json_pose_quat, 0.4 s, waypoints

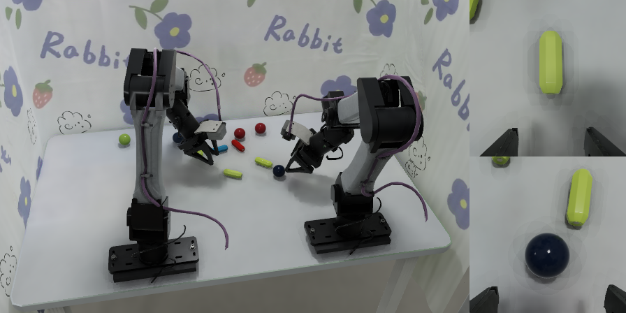R 228 -154 62, 32 55 -77, 86 -50 0, 58. L 295 57 55, -30 -53 -79, -87 49 0, 37. Camera -660 162 864, 75 -13 -65, -17 -99 0
{"right": {"position": [0.228, -0.154, 0.062], "rotation": [0.168, -0.815, -0.469, -0.295], "gripper": 0.058}, "left": {"position": [0.295, 0.057, 0.055], "rotation": [0.281, 0.477, -0.817, 0.163], "gripper": 0.037}}

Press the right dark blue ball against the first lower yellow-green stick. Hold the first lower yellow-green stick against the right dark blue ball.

{"right": {"position": [0.225, -0.153, 0.062], "rotation": [0.174, -0.816, -0.468, -0.292]}, "left": {"position": [0.292, 0.058, 0.056], "rotation": [0.285, 0.477, -0.816, 0.161]}}
